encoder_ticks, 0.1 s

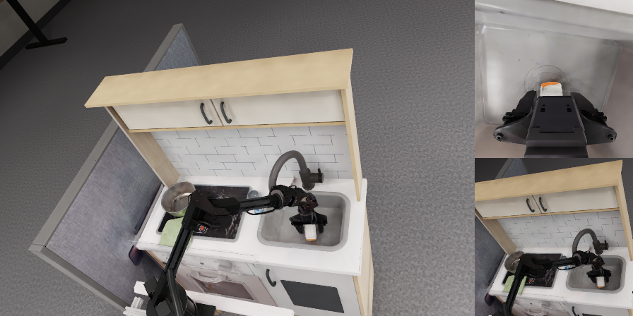R joints -39 49 -10 2 51 -50, 319 -264 28, 0 -1 -100, 15 -99 1, 45. Camera -187 -507 952, 58 42 -70, 28 -91 -31
1601,2600,1936,2069,2626,1479,45

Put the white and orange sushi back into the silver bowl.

1601,2600,1936,2069,2626,1479,42
